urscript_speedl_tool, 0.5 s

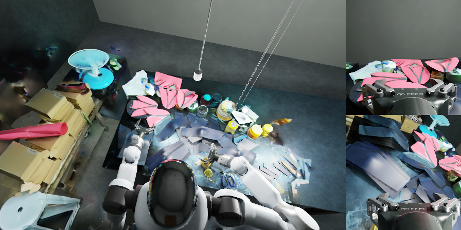R 210 1190 437, -59 60 53, 35 -41 85, 102. L -168 1146 646, 22 24 95, 97 2 -23, 102. Camera 1346, 1 86 52, 100 -1 0

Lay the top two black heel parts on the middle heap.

speedl(in_tool([0.064, -0.059, 0.069, 0.36, 0.08, -0.61]), a=5) # right
rq_move(0) # right
speedl(in_tool([0.000, 0.000, 0.000, 0.00, 0.00, 0.00]), a=5) # left
rq_move(0) # left
